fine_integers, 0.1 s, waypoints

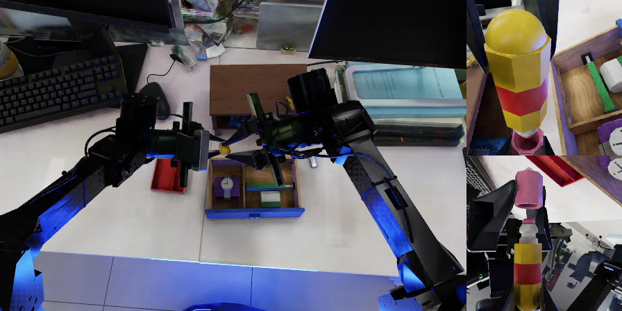R 386 22 196, -9 86 -51, -80 -37 -48, 20. L 422 44 125, 19 -90 -39, -88 2 -48, 19. Camera 145 -5 769, 37 3 -93, 7 -100 0
38560,2241,19552,-19649,9180,6378,1986,42223,4408,12480,13312,-18838,14086,1938

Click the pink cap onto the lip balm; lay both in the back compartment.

38544,2209,19570,-19608,9089,6431,0,41627,4420,13521,13270,-18982,14102,0
